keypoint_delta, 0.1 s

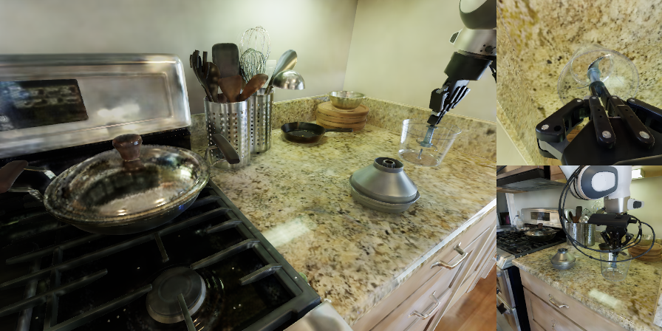R 500 194 636, -9 98 16, -88 0 -47, 12. Camera 317, 0 46 89, 100 1 0

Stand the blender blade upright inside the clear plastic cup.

R501506506488500496509500507
